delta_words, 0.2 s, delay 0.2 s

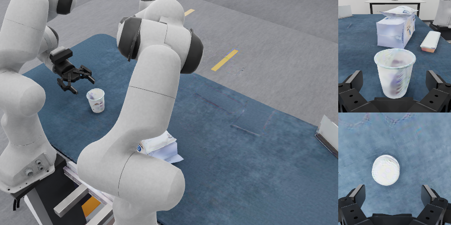R -60 857 1150, 3 100 -5, 49 -6 -87, 75. L -353 876 1081, 74 26 -62, -64 0 -77, 85. Camera 963, 0 69 73, 100 0 0

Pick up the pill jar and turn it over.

R right 2 down 3 away 10 tipaway 3 tipleft 2 open 1 L right 0
